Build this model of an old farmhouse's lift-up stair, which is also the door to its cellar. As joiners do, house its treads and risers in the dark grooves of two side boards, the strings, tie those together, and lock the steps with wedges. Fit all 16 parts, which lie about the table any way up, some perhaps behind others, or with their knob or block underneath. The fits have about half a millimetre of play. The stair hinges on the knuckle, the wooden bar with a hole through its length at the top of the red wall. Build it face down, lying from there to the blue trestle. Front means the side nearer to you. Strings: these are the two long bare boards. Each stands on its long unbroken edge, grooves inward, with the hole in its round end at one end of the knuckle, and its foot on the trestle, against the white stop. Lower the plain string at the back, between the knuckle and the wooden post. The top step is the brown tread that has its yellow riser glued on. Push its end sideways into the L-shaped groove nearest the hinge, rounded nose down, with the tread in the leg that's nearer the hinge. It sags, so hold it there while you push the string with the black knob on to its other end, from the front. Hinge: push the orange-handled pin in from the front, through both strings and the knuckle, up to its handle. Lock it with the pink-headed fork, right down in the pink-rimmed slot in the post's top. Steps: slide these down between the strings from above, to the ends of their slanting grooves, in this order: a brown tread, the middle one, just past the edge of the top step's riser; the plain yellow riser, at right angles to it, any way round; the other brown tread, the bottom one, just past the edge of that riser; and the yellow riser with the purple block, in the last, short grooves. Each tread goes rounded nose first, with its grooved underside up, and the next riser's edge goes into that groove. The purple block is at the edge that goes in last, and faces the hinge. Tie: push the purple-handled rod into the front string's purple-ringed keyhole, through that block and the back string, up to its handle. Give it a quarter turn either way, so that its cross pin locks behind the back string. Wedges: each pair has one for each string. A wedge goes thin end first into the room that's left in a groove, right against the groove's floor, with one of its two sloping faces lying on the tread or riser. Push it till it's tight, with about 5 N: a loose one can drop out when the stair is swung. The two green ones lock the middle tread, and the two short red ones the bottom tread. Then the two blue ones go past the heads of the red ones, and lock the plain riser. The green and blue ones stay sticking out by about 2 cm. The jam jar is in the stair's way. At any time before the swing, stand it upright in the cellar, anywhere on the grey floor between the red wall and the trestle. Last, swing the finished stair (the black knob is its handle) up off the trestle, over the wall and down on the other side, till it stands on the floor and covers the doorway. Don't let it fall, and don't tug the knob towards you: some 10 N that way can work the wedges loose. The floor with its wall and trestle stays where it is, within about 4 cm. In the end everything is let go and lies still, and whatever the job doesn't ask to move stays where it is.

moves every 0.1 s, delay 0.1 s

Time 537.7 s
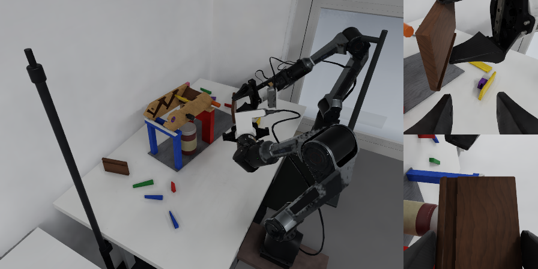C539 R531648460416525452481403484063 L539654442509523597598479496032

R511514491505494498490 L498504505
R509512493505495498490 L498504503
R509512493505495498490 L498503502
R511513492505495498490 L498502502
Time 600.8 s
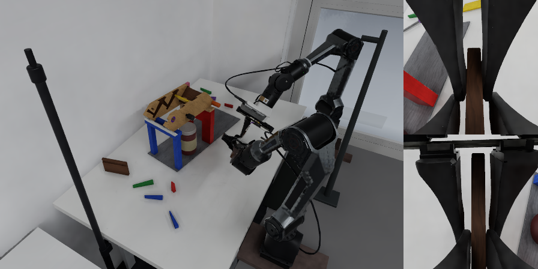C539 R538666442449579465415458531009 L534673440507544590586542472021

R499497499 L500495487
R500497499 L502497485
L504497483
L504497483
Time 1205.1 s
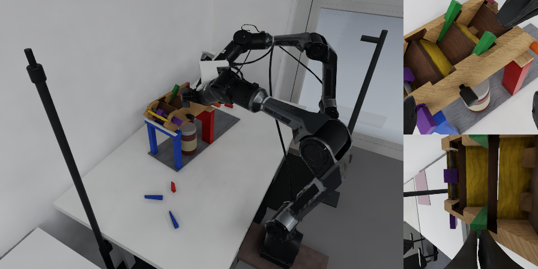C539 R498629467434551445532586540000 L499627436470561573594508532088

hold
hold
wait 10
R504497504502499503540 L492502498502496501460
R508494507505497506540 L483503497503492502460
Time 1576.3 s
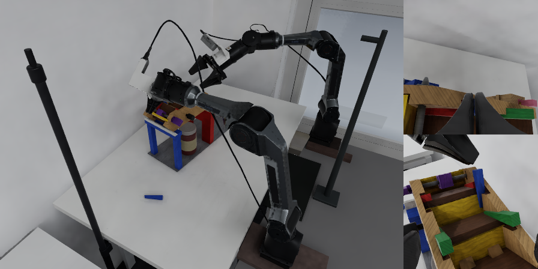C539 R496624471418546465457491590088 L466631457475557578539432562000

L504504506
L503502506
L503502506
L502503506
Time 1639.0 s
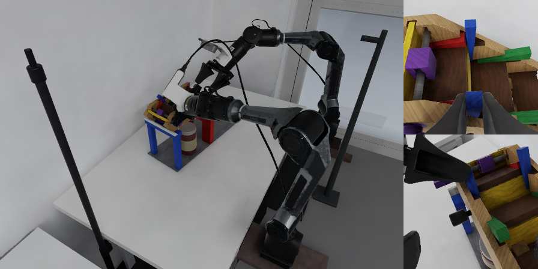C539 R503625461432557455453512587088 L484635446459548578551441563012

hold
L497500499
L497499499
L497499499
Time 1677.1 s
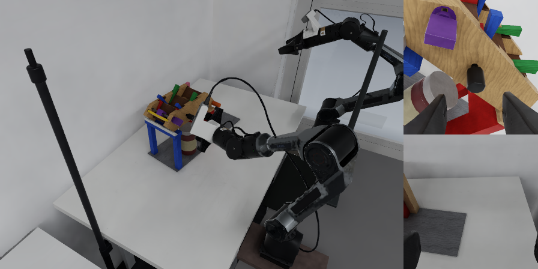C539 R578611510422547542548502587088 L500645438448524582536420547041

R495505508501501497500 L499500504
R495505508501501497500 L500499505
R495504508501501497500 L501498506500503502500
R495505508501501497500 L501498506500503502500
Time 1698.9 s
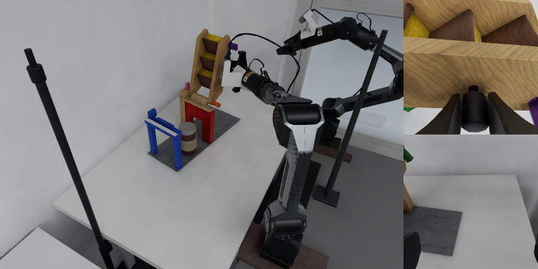C539 R577612512424548543549500587088 L527616492454503589506400507019

L501500501
L499499499
L497497497
L496497496
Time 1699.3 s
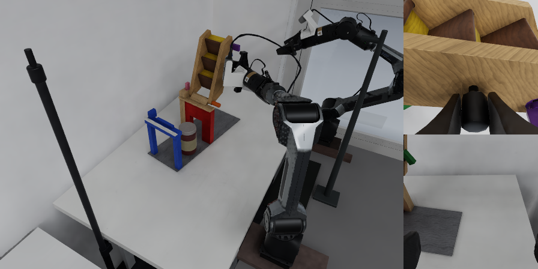C539 R577612512424548543549500587088 L528617493454504589507401507019

L496497496
L496497496
L496497496
L496497496
L496496496
L496497496
L496497496
L496497496
L496497496
L496497496
L496497496
L497497496
L497497497
L497498497
L497498497
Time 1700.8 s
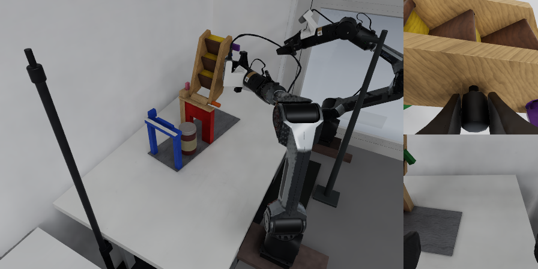C539 R577612512424548543549500587088 L528617493454504589506400507019

L497498497
L498498497
L498498498
L497498497
L497498497
L498498498
L498498498
L498498497
L497498497
L497498498
L497498498
L503503504
L508507511500500500500
L513512517499500501500
L516516520
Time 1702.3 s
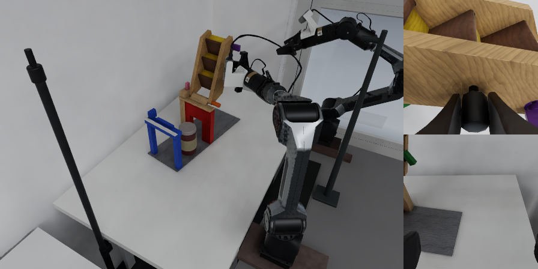C539 R577612512424548543549500587088 L529618495453504588505400507019

L515518519498500502500
L513519518498500502500
L511519516498499502500
L510519514498499502500
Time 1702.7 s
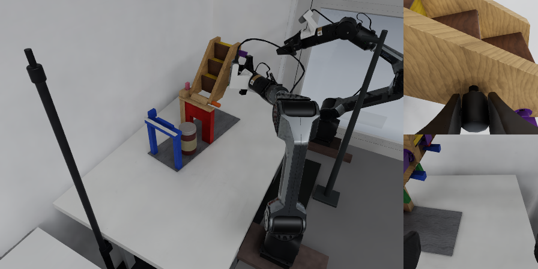C539 R577612512424548543549500587088 L535626501455506589508401510019

L508518512498498503500
L506516510499498503500
L503515508499498503500
L502512507500498503500
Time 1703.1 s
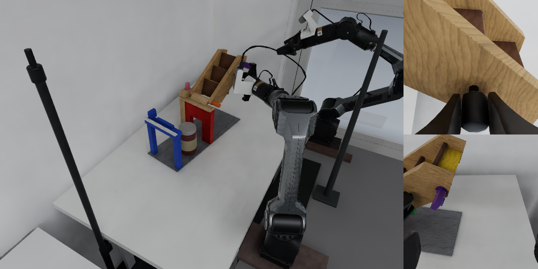C539 R577612512424548543549500587088 L540639507455511589511402518019

L500510505500497504500
L499507504501497505500
L498502502502497505500
L498498502502498505500
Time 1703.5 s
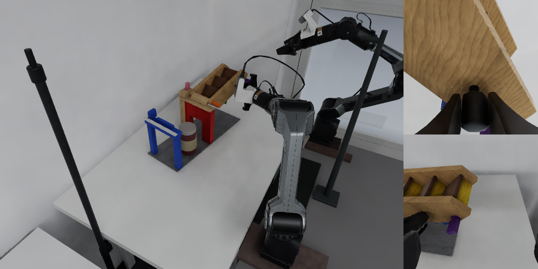C539 R577612512424548543549500587088 L542651509455517588515404526019

L498495501502498506500
L499496501502499507500
L499497500502499507500
L500498500501500507500
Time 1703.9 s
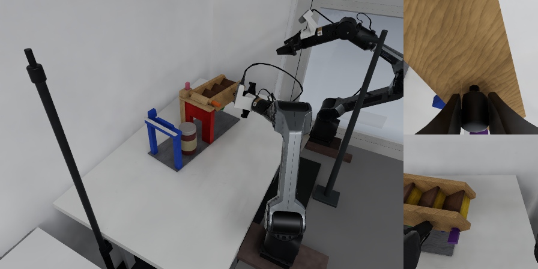C539 R577612512424548543549500587088 L541661509452521586519407533019

L500498499500500508500
L500498499500501509500
L500498499499502509500
L500499499499502509500
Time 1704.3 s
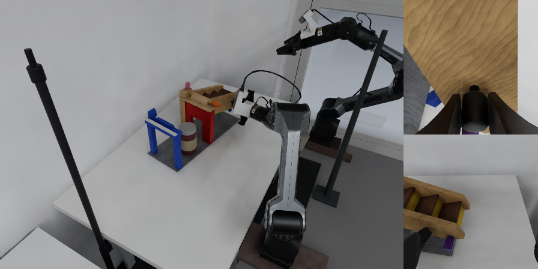C539 R577612512424548543549500587088 L538670506450523583524411540019

L500497499498503509500
L501497499498503508500
L502496500498503508500
L502495500499503508500
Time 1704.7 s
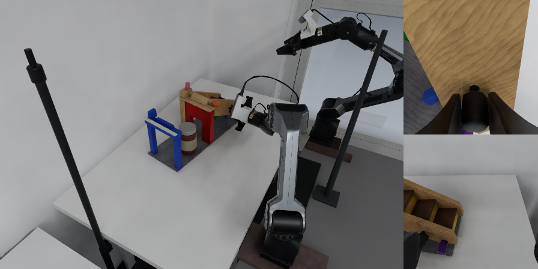C539 R577612512424548543549500587088 L536676504448526581529416546019

L502495500499503507500
L502496500499503507500
L502495500499503506500
L503494501499503506500
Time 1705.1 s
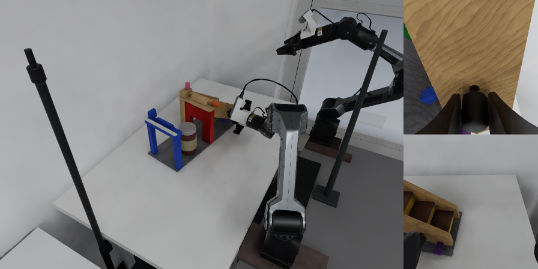C539 R577612512424548543549500587088 L534679502446527580534420549019

L503495501499503506500
L503494501499503505500
L503495500499503505500
L502496500498503505500
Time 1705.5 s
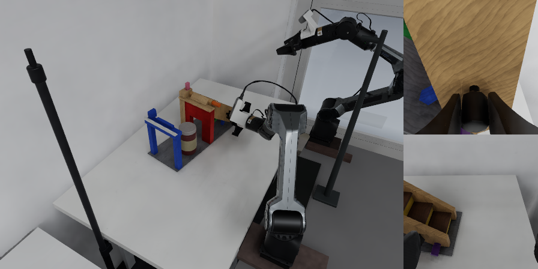C539 R577612512424548543549500587088 L533682500446528579537423553019

L502496500499503505500
L502496500499503505500
L501498499498503505500
L500499497497502505500
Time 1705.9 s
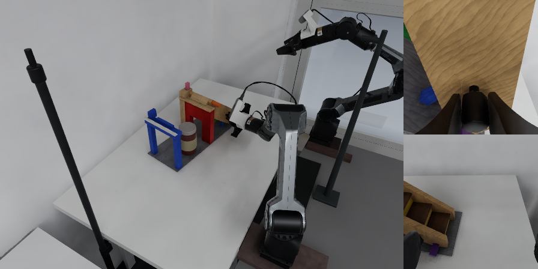C539 R577612512424548543549500587088 L533682500446528579540425554019

L500499498498502504500
L500499498499502503500
L500499498
L501499498
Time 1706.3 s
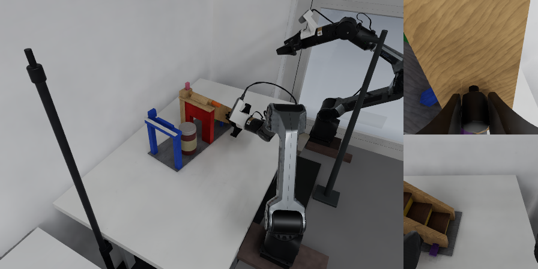C539 R577612512424548543549500587088 L533683500446528580543427554019

L500499498
L500499498
L500499498
L500499498
L500499498
L500499498
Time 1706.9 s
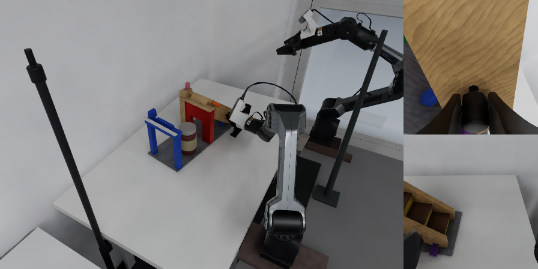C539 R577612512424548543549500587088 L533683499446527580543428554019

hold
hold
hold
L501499499500499500527
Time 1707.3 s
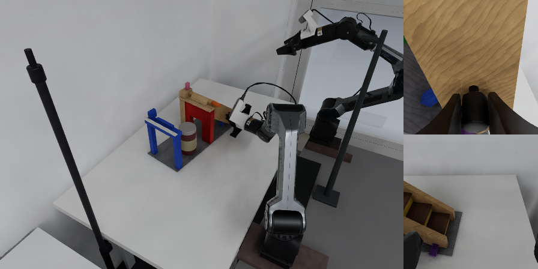C539 R577612512424548543549500587088 L533683499447527580544428554019

L501499500500499500527
L501499501500500500516
L503498502
L504497503
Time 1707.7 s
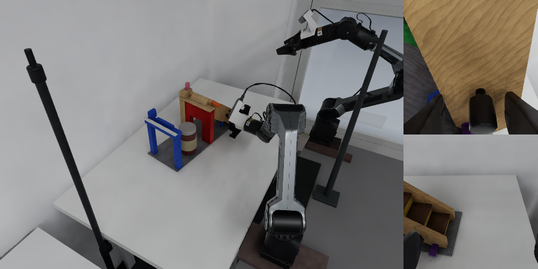C539 R577612512424548543549500587088 L531683498445528579543429555045

L505497503
L506497504
L509496499
L512494495
L514493492
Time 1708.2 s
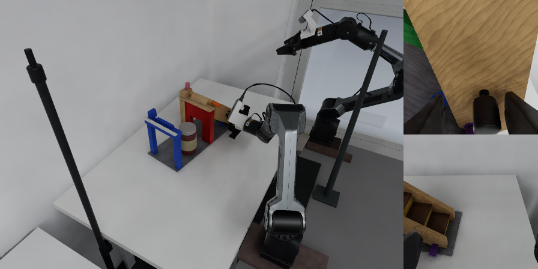C539 R577612512424548543549500587088 L531683497445528579543429556045

L517492491
L516494495
L515495496
L514495496
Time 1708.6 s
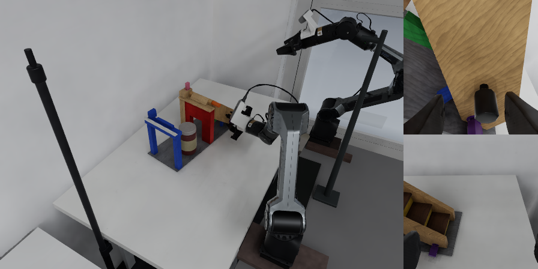C539 R577612512424548543549500587088 L533682494445528579544430556045

L515496496
L515496496
L515496496
L514497496
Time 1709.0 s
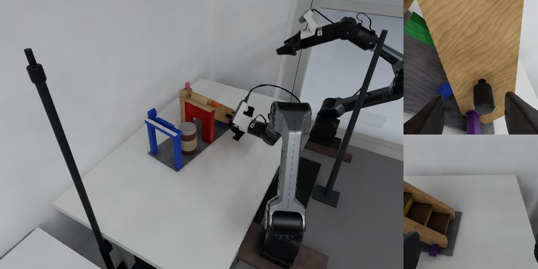C539 R577612512424548543549500587088 L534681491445528579544429556045

L514497497
L512498499
L511499501
L510500503
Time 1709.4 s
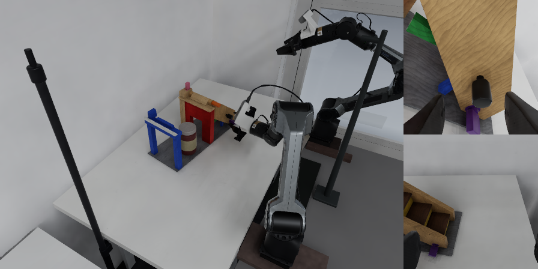C539 R577612512424548543549500587088 L535680489445527579544429555045

L510501503
L510501503
L510501503
L509501503
L509501503
L508501503
L506501503
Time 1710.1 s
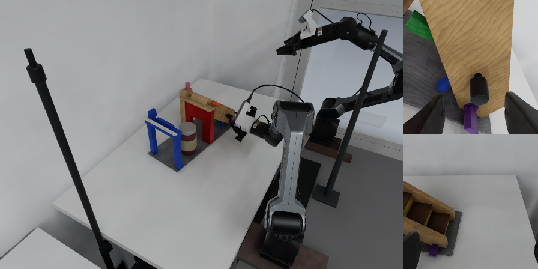C539 R577612512424548543549500587088 L536679490445527579544429555045

L506501503
L506501502
L506501503
L506501503
L506501503
L506501502
L506500503
L505500502
L504501502
L504501502
L504500502
L504500502
L504501502
L503501502
L503500502
L503500502
L503500502
L503500502
L502500499502497496500
L502499496504495493500
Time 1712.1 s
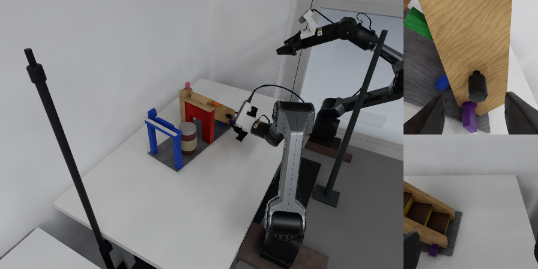C539 R577612512424548543549500587088 L537680489445528579543428555045

L500498493507491489500
L498496491509489487500
L498496493507492490500
L497497494507493490500
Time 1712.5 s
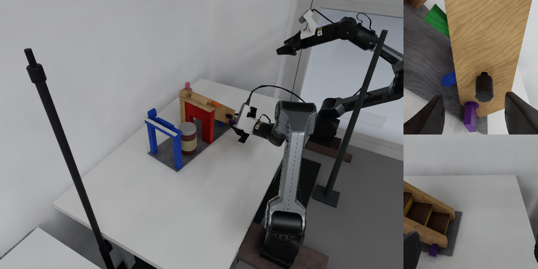C539 R577612512424548543549500587088 L537679487441529575530421554045

L497499494506494491500
L498501493506493490500
L498503493505494490500
L497506494504495490500
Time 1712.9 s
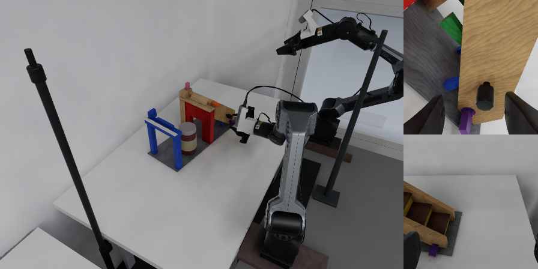C539 R577612512424548543549500587088 L535678486437530572516414549045

L497506495503496491500
L498506496501498494500
L499506498500500496500
L500506499
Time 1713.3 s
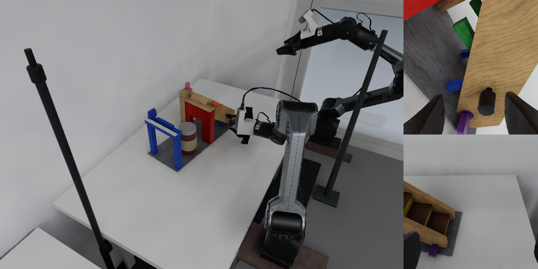C539 R577612512424548543549500587088 L534678485436531571508411546045

L500506499
L501505500
L501505500
L501505500
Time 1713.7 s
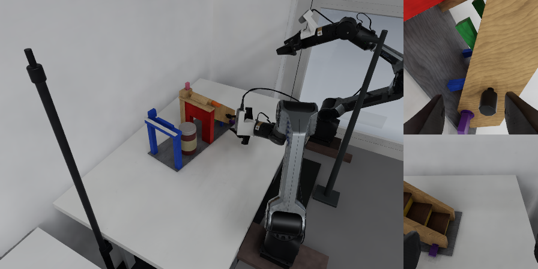C539 R577612512424548543549500587088 L534678485436531571507411545045

L500504500
L500504500
L500505500
L501505500
L501505500
L501505500
L500505500
L500505500
L500504500
L501504500
L501503500
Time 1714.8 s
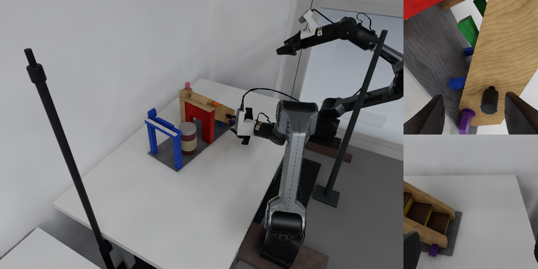C539 R577612512424548543549500587088 L535679484437532571507412546045

L500502500
L500502500
hold
hold
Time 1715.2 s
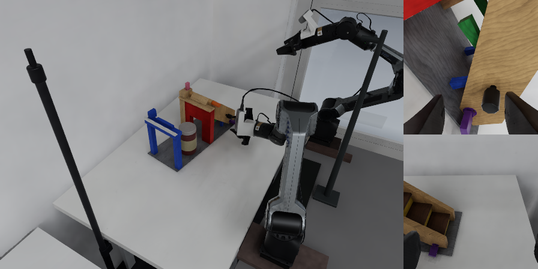C539 R577612512424548543549500587088 L535679484437532571507412546045

hold
hold
hold
hold
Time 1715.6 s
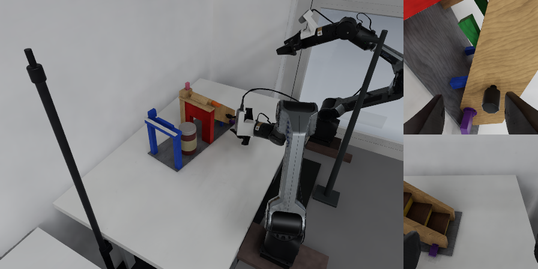C539 R577612512424548543549500587088 L535679484437532571507412546045

done
